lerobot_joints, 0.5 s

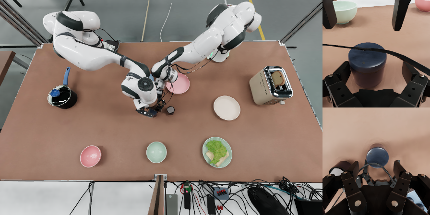R joints 3 58 56 -80 -49 114 84, 542 -47 106, 0 1 -100, -34 -94 -1, 73. L joints -32 55 -28 -100 139 124 -143, 525 -58 39, 87 -32 -38, -34 -94 2, 84. Camera 822 24 940, -33 -1 -94, 0 100 -1
{"right_j1.pos": 2.5, "right_j2.pos": 57.8, "right_j3.pos": 55.5, "right_j4.pos": -80.5, "right_j5.pos": -48.9, "right_j6.pos": 113.7, "right_j7.pos": 84.2, "right_grip.pos": 83, "left_j1.pos": -31.8, "left_j2.pos": 55.2, "left_j3.pos": -28.1, "left_j4.pos": -99.7, "left_j5.pos": 139.3, "left_j6.pos": 123.6, "left_j7.pos": -143.0, "left_grip.pos": 96}

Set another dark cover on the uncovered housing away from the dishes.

{"right_j1.pos": 2.5, "right_j2.pos": 57.0, "right_j3.pos": 56.1, "right_j4.pos": -79.8, "right_j5.pos": -48.1, "right_j6.pos": 111.8, "right_j7.pos": 83.0, "right_grip.pos": 82, "left_j1.pos": -27.8, "left_j2.pos": 37.0, "left_j3.pos": -30.9, "left_j4.pos": -122.0, "left_j5.pos": 132.4, "left_j6.pos": 118.9, "left_j7.pos": -147.5, "left_grip.pos": 90}
